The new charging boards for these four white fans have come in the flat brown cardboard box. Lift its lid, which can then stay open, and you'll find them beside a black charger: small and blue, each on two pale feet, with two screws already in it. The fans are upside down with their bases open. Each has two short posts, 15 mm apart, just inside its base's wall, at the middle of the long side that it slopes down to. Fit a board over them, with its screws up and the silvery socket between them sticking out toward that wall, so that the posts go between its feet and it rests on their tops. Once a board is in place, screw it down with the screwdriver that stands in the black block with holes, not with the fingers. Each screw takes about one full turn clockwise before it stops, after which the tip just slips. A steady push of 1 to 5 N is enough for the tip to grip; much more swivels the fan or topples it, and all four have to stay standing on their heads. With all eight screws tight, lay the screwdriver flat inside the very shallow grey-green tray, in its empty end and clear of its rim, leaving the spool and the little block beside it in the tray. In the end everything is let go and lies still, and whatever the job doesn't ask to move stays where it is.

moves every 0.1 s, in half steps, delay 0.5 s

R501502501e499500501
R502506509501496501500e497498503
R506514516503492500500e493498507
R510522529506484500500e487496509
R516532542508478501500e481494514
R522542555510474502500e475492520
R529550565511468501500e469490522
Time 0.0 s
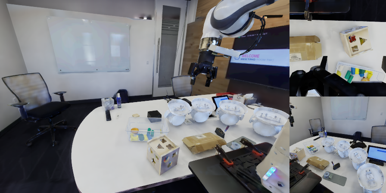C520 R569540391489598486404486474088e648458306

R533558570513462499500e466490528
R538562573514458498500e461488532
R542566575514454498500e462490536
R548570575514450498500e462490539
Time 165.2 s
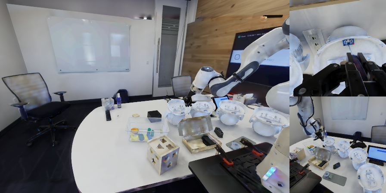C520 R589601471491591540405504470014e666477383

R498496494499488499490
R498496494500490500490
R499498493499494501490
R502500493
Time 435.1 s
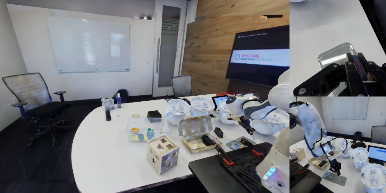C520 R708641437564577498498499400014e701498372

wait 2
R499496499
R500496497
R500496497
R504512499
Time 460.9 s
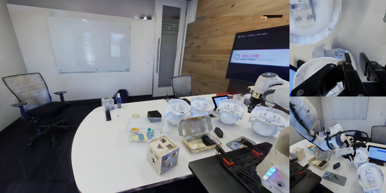C520 R719609468524591533424539448021e704487350

R452504540495490497500
R451508544496490498500
R446510548496490498500
R456510541496490498500
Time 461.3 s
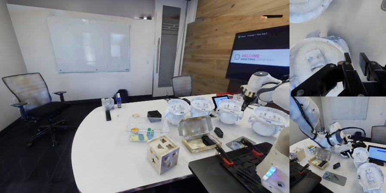C520 R709608473523591534428540443021e702487354

R471522536496492498500
R488532532496494498500
R498538525496494498500
R504542523497494497500
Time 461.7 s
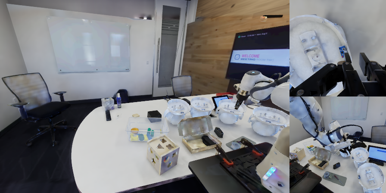C520 R700607480522591535432540439021e701488359

R507540520497492497500
R507536517498492494500
R507530517498492494500
R509528516498494494500
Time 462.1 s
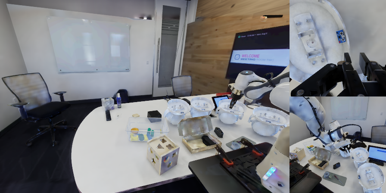C520 R693609485520591536433539437021e701491364

R508526515498494494500
R509524513498494494500
R511520509498494494500
R511518506498494494500
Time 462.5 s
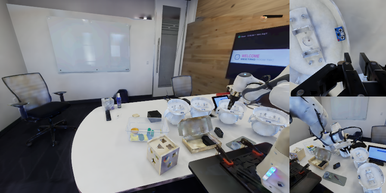C520 R692613488519591536434539436021e702495367

R513514502498494494500
R513512502498496494500
R513512499498496494500
R513512499498496494500
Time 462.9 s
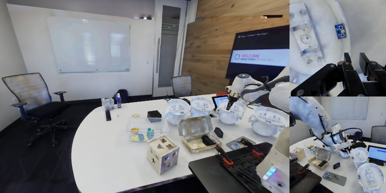C520 R692615490518591536435539435021e702498369

R510510499496496496500
R506508500
R501504501
hold
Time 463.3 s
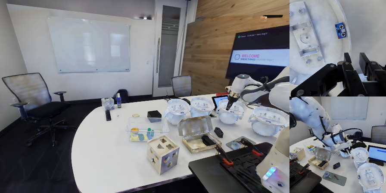C520 R692616490518591537435539435021e702498369

hold
hold
hold
hold
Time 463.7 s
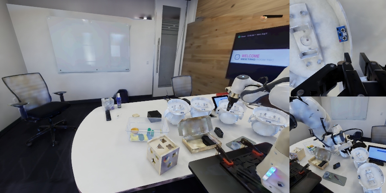C520 R693617490519591536437540433021e703499370

R503510503
R505518506
R506524510
R505526512
R503524513
R503522513
R504518510
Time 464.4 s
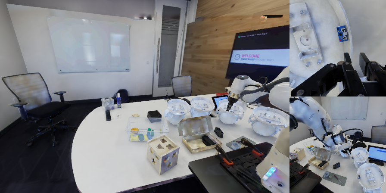C520 R693618491520591535437539433021e703500370

R504518510
R504518510
R502516509
R501512507501500499479
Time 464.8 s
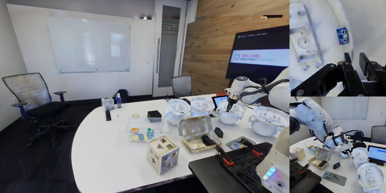C520 R694621492520592535437539433021e703502372

R501508504501500499479
R501504504500500500483
R501502501501500501493
R500504500501500501495
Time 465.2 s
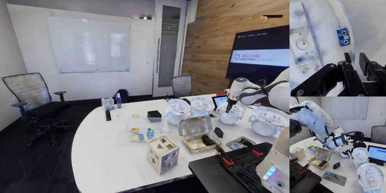C520 R694623493520592535437539433021e704504373

R500504500501500501495
R500504500501500501495
hold
hold
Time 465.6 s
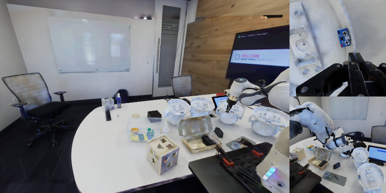C520 R695624493520591535437540433006e704505373

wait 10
R497504500
R497504500
R497504500
R497504500
R497504500
R498500494
R496496490500498500495
R497496484500496500495
R496498480500494500495
R494496476499492501495
R493496471499492501495
R493496468499492501495
R491496465497490500495
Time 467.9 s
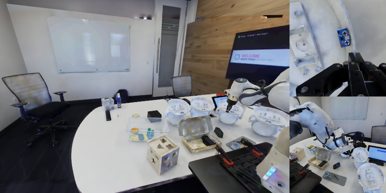C520 R695624493520591536438540433006e704505373

R490496461497490500495
R488496460497490500495
R488498462496492501495
R488498465496494501495
